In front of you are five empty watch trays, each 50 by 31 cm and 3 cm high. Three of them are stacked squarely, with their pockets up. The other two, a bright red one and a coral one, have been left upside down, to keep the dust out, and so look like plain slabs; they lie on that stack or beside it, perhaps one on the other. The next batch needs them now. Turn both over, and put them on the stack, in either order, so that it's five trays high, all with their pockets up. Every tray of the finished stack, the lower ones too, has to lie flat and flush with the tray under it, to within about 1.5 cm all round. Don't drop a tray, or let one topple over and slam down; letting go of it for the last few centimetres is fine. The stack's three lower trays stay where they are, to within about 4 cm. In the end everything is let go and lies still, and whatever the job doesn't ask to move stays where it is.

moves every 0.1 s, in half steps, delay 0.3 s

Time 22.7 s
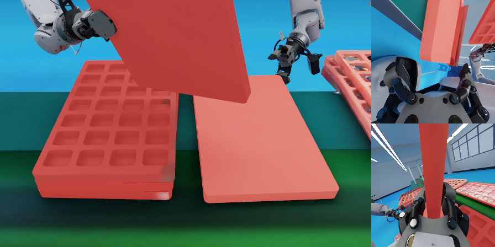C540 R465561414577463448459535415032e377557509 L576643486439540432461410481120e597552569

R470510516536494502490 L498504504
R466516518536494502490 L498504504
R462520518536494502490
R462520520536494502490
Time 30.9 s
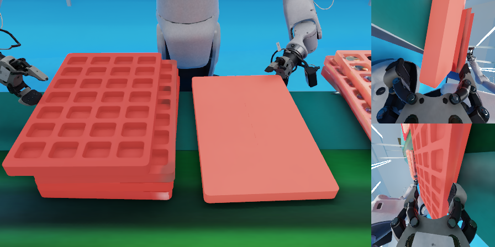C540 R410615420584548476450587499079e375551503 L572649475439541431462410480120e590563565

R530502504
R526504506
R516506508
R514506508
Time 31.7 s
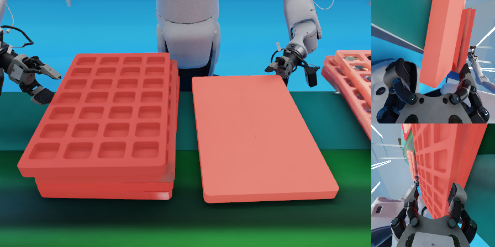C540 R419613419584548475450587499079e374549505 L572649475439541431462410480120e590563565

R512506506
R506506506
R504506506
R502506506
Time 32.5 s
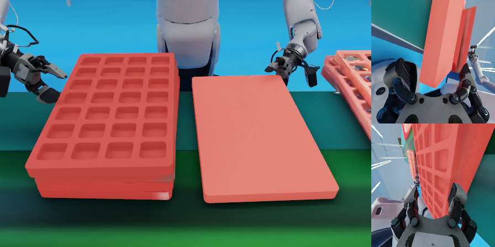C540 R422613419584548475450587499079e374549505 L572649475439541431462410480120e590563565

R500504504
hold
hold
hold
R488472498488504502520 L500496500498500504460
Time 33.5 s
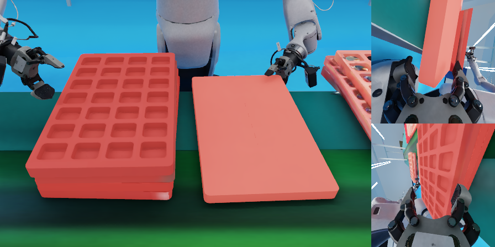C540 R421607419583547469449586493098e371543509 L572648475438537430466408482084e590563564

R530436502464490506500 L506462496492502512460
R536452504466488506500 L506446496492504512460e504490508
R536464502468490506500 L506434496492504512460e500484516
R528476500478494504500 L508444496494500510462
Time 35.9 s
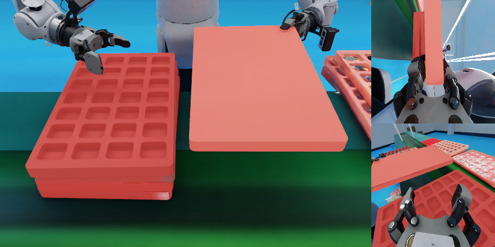C540 R463588418588518455453511412099e374550512 L574600474429502430499400498034e592550574

R512494496492500500500 L500482498
R508494498 L500486498e514492496
R502496496 L500490498e514492496
R500496496 L498494496
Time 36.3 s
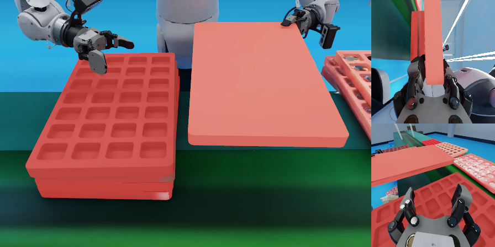C540 R465588418588517455454505412099e374552512 L574598474428502430499400498034e593549574

R500498496 L498494496
L498492496
L498492496
L500494498
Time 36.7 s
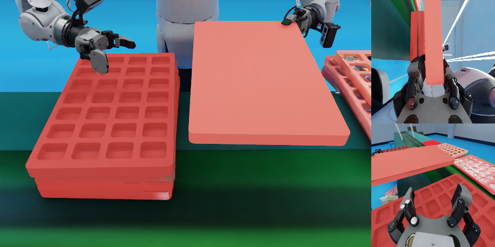C540 R466588418588516455454504411099e375553512 L574597474428501430500400498034e594548574

hold
hold
hold
hold
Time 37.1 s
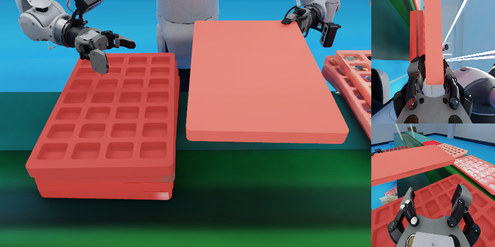C540 R466588417588516455454504411099e375553512 L574596474428501431499400499034e594547574

R520498500484496504500
R540498500470492506500 L500498500
R544500502466490504500
R534502502466490504500 L498496500
R526504502464490506500 L498496500500502502490
R522504504464490506500 L498498498
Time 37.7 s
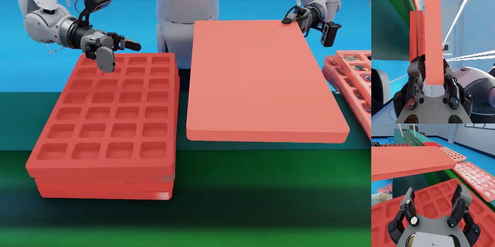C540 R471588418589512457458490410099e377557511 L574596474428501431499400500034e594547574

R522504504466490506500 L498500498
R522504504466490506500 L496500498500502500490
R522502504464490504500 L494498496
R522504504464490504500 L494498496500504500490
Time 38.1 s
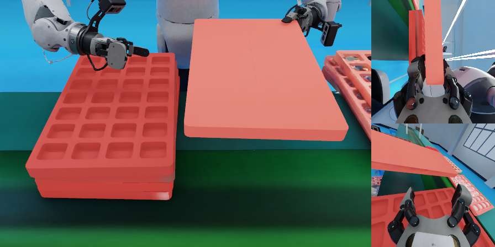C540 R476589419592506462466464413099e381562509 L574595474427500431500400500034e595547574

R522506504466490506500 L494498494500504502490e516496492
R522504504466490506500 L492498494500504502490
R522502504464490506500 L492498494500506500490
R522504504464490506500 L492498494
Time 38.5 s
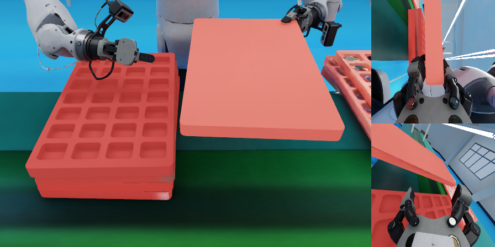C540 R480590420595500468474441424099e384566506 L573595473426500433500400500034e596547573

R522504504464488506500 L490498494500506502490
R522504504466488506500 L488498492500508502490
R522502502466490506500 L488498490500508502490
R524504504464490506500 L488498490500508502490
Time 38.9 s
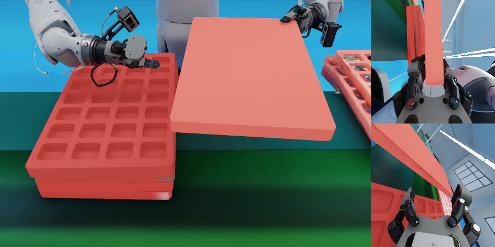C540 R485591421597497476483421441099e387568502 L571594472424499435500400501034e598547571

R524504504464490506500e522514484 L488500490500508502490
R522504504464490506500 L488500490500508502490e524500480
R520500502468490504500 L486498490500508502490e526498478
R516500500472492504500 L486500490500508502490
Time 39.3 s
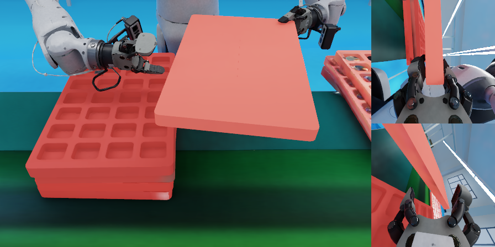C540 R489592422599497485492408462099e390570498 L569593470420498440501400501034e601549569

R514500502478494502500 L490500490500508502490
R512502502480494502500 L492500492500508502490
R514502502480494504500 L490500492500506500490
R514502502480494504500 L488500490500506500490
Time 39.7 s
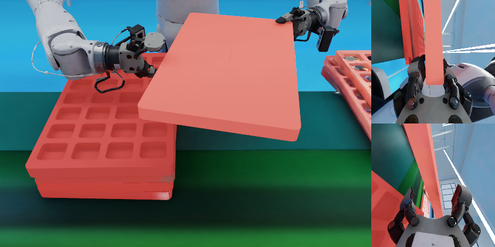C540 R493593423600498492497401483099e394572495 L567593468417497444503400501034e604549565

R510500502484494502500 L490498492500506502490e520496482
R506500502492498500500 L496500496e518492486
hold
hold
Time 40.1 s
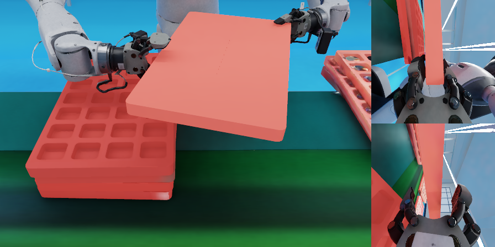C540 R495593424600500497500400497099e395572493 L565593466415496448503400502034e606550562

hold
hold
R502498502500500502460
R504494504500500504460
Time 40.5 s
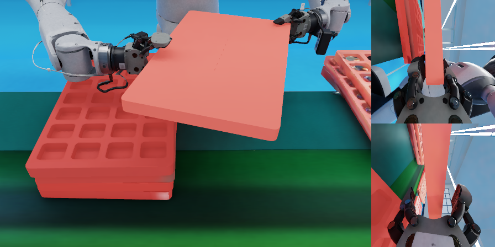C540 R496593424600500498500400500099e396572493 L565593466414496449504400502034e608549561

R502496502500500504460
R500498500500500502460
R498500498500500502460
R498500498500500500460
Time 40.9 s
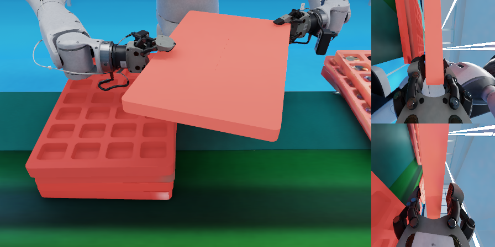C540 R497592424600501498501400500062e396572493 L565593466414496449504400501034e608549561

R498500498500502500469
R498500498500502500469
R498498498500500500469
hold
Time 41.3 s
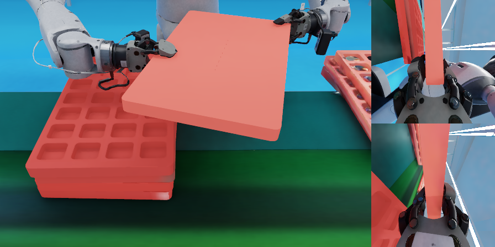C540 R497593424600502498502400500032e395572493 L565593466414496449504400502034e608549561

hold
hold
hold
L504500502500500498540
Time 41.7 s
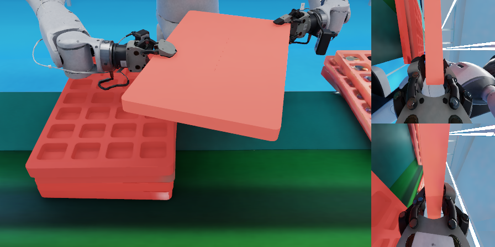C540 R497593424600502498502400500032e395572493 L564593466414496449504400502034e608549561

L506500504500500498540
R494494496 L532502520500500496540
R490488496 L552506534502500492540
R488486494 L558510535504500488540
R478474490508502492490 L558508537502500488536
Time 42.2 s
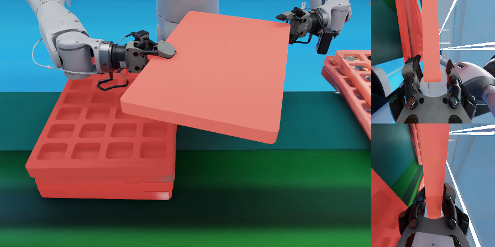C540 R496593424600502497502400499032e395572493 L566592467414496449503400502065e609548561

R468462486520504486490 L562506539502500486520
R466466484520504488490 L556508534504500486508e518460502
R460464484522502486490 L548506528502500486500e518462500
R454456482528504480490 L542508528504500486500
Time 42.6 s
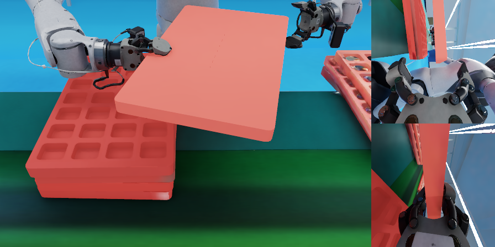C540 R493589422600499497498400494032e394571493 L577593474414502449496400502115e610543563

R450452478532506480490 L526506518502500492500
R452454482532504480490 L508504508
R460456484530502480490 L500502504
R470458486530502478490 Le508488494
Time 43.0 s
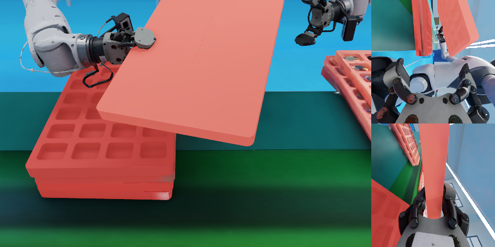C540 R484581419599488493486404475032e392569494 L586594479415511449487401501120e612537564

R482462488530500478490 Le510488494
R488464490530500478490 L498504504
R492462492528500476490
R492460494528498474490
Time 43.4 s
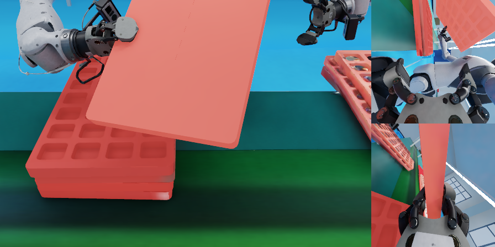C540 R477572415596476487472416454032e390568496 L587594479415511449487401501120e613536564

R494462492530498476490
R494462492530500476490
R492466498528498476490
R492472500530494476490
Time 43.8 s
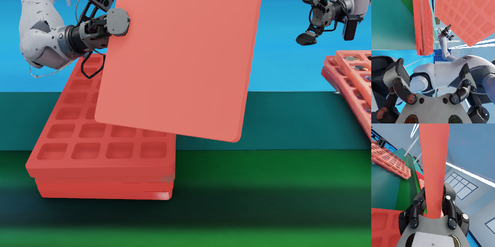C540 R474564412591463479459436435032e390569498 L587594479415511449487401500120e613535563

R492478502530494478490
R492478504528492478490
R492480506530492478490
R492482504530492480490
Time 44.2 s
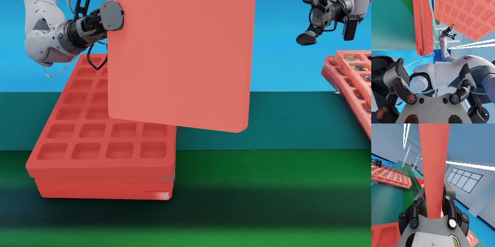C540 R473559411585455472452457423032e390570500 L587594479415511449487401500120e613535563

R492482506530492480490
R490482504530492480490
R488486508530492484490
R486492510532494488490
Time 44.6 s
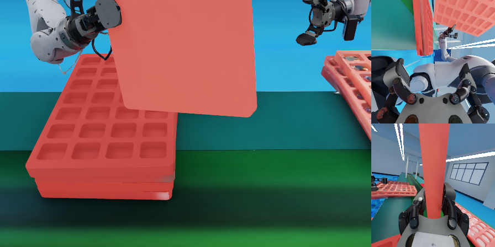C540 R471555411579450464452486413032e389570504 L587594479415511449487401500120e613535563

R484496512534494492490
R484500516536494496490
R484500516536494498490
R484500516536494500490
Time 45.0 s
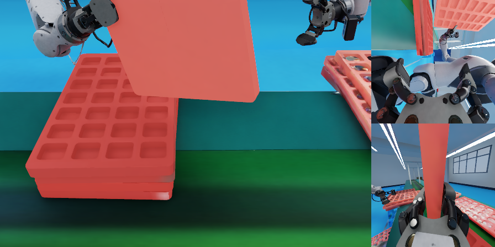C540 R468553411576451457455509411032e385567507 L587594479415511449487401500120e613535563

R482500516536494500490
R482500516536494498490e466440522
R482504516536494498490e468436520
R480506518536494500490
